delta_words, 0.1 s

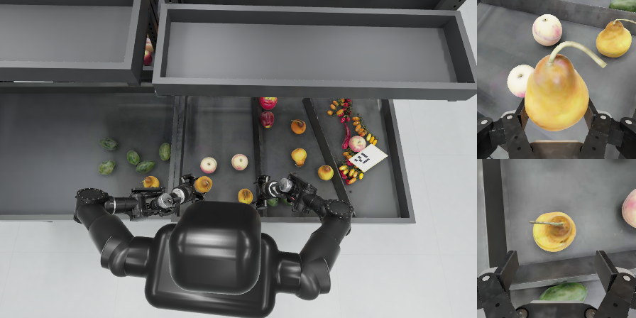R 94 1283 247, -46 88 6, 10 -2 100, 87. L -149 1241 274, 46 78 43, 45 21 -87, 68. Camera 1406, 2 95 31, 100 -2 0

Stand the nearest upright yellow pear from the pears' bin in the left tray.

R right 10 down 13 near 3 tipnear 1 cw 1 tipright 1 open 1 L left 69 down 2 near 1 tipnear 1 ccw 14 tipright 2 close 40
